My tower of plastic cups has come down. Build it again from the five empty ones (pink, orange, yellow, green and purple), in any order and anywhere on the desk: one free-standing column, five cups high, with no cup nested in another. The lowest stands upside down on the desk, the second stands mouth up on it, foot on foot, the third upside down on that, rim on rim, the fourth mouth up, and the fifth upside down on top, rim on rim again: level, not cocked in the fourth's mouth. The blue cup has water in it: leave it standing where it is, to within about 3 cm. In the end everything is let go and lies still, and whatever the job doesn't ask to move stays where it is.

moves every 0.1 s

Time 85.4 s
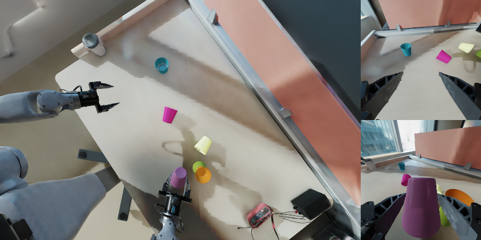C586 R500697198526542587596501471064e469612093 L425705294576560526532501405082e304641258

R516484477512501496500e489496490
R516484477511500495500
R516482474514500495500
R514488476510501496500
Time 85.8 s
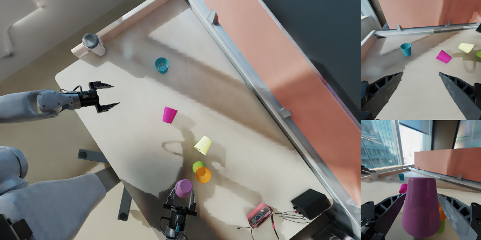C586 R505689189528523593596501471064e465613089 L425705294576560526532501405082e304641258

R518493485511501496500
R524492491516500495500e489547480
R530500503517501495500e479582475
R530505515516501495500
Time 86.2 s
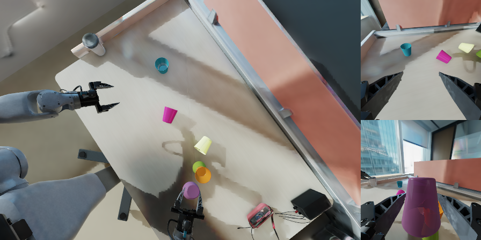C586 R513689187527504596596499473064e461631084 L425705294576560526532501405082e304641258

R526501518515502497500
R522501516512502498500e482570510
R518502515509501498500e487555515
R516501512509502499500
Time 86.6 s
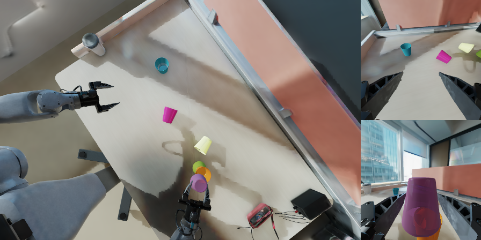C586 R521691193528489595596499472064e455658086 L425705294576560526532501405082e304641258

R512502511506501499500
R509502509504500499500
R507501506503500499500
R506501505503500499500
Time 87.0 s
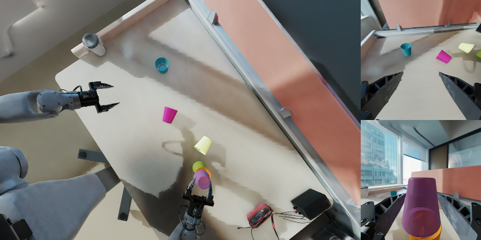C586 R525692196528484595596499472064e455666091 L425705294576560526532501405082e304641258

R504501504
R504501504502500500500
R504501504
R504502504502501499500
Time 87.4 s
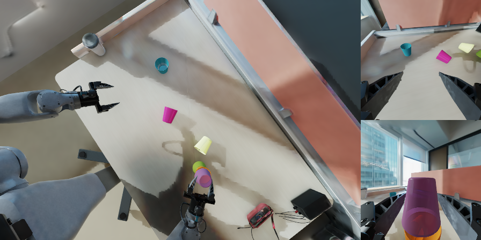C586 R526692197528481594596500472064e455668094 L425705294576560526532501405082e304641258

R503501504
R502501503
hold
hold
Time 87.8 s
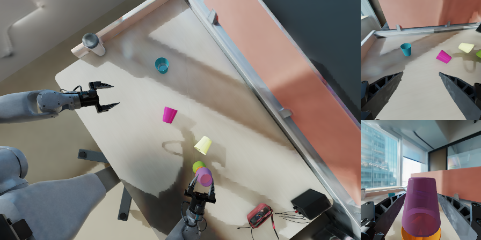C586 R527693198528480594596499471064e455670095 L425705294576560526532501405082e304641258

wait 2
R500503499
R499504499501499500500
R500505499
R501505499
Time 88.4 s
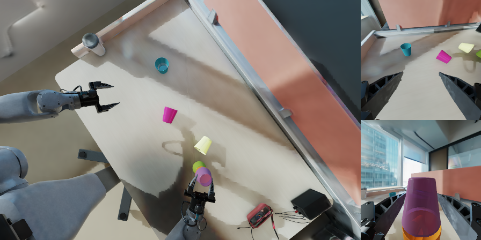C586 R527695198527479594596499472064e455671096 L425705294576560526532501405082e304641258

R501503500
R500502500
R500502500
hold
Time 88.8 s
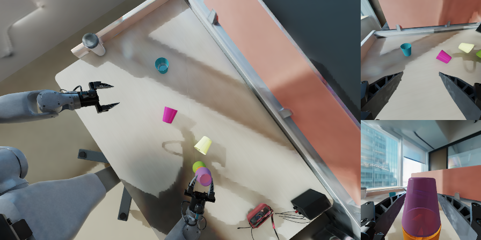C586 R527696198527479594596500472064e455672097 L425705294576560526532501405082e304641258

hold
R500500500500500500520
R500500500500500500520
R500500500500500500512
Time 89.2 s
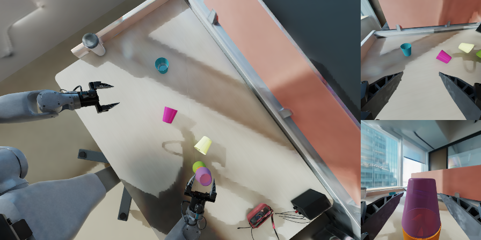C586 R527696198527479594596500472082e455672097 L425705294576560526532501405082e304641258

hold
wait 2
R498500494
R497499487
R492499477499501501500
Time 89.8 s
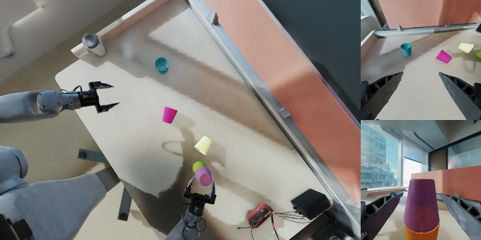C586 R526695194528479594596500472082e454669094 L425705294576560526532501405082e304641258

R487498470498501501500
R477503472493500502500
R471507478489500503500
R479506488492499502500e493477482
